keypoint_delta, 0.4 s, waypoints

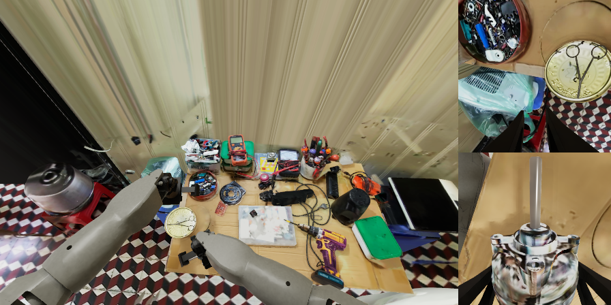R -96 889 198, -3 99 11, -42 -11 90, 77. L -227 775 382, 0 97 25, 2 25 -97, 23. Base. Camera 936, -1 79 62, 100 2 0

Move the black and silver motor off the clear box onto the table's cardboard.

R495502502482496538516506462 L499500501503501494503499502 B500500500
